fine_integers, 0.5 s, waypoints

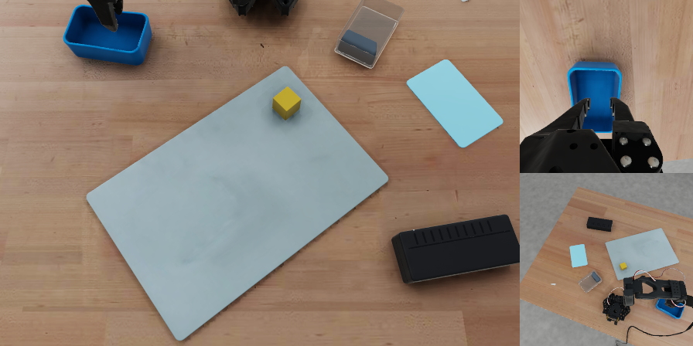R 71 -176 67, 3 -8 -100, 99 -13 4, 18. Camera 407 -8 464, -34 0 -94, 0 100 0
7144,-17562,6747,22998,20233,-390,1847

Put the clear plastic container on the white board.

15569,-6712,6873,19332,23864,218,2254
